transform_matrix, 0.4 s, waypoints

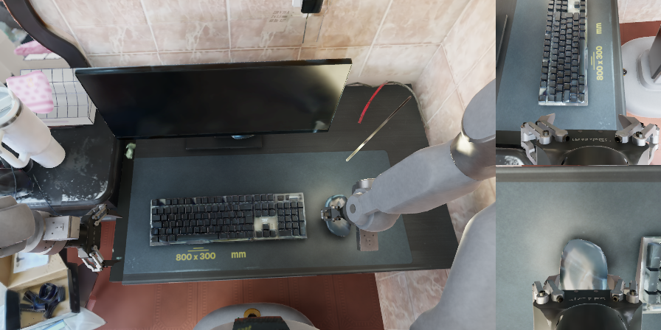R 368 -253 17, 24 1 -97, 1 100 1, 75. L 295 310 149, 13 -38 -92, -99 -1 -14, 101. Camera 92 16 992, 41 -2 -91, -5 -100 0
right matrix: -0.971 0.009 0.240 0.368 0.010 1.000 0.006 -0.253 -0.240 0.009 -0.971 0.017; gripper: 0.075
left matrix: -0.046 -0.990 0.130 0.295 -0.925 -0.007 -0.379 0.310 0.376 -0.138 -0.916 0.149; gripper: 0.101

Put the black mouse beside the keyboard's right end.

right matrix: -0.970 0.009 0.241 0.369 0.010 1.000 0.003 -0.254 -0.241 0.005 -0.970 0.017; gripper: 0.102
left matrix: -0.046 -0.991 0.130 0.295 -0.925 -0.007 -0.380 0.310 0.377 -0.137 -0.916 0.149; gripper: 0.102
